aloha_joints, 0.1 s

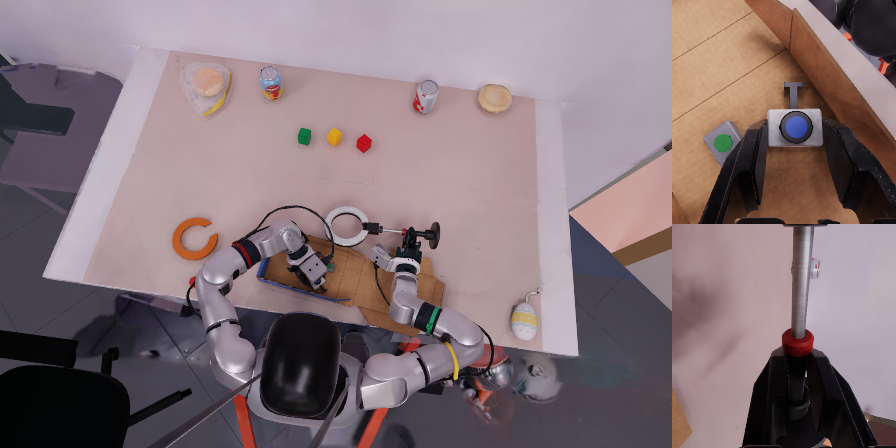R joints -56 -71 70 -36 17 69 -25, 365 -207 104, 96 -11 -26, 26 -1 97, 13. L joints -76 42 -81 21 -30 -12 -75, 236 20 24, -42 -44 -79, -73 68 1, 38. Camera 2 -39 1057, 36 2 -93, 10 -99 2
[-1.327, 0.735, -1.409, 0.365, -0.522, -0.211, -1.317, 0.45, -0.973, -1.241, 1.225, -0.629, 0.292, 1.199, -0.445, 0.16]

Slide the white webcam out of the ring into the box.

[-1.327, 0.736, -1.415, 0.361, -0.514, -0.212, -1.313, 0.00, -0.973, -1.241, 1.225, -0.629, 0.292, 1.199, -0.445, 0.00]
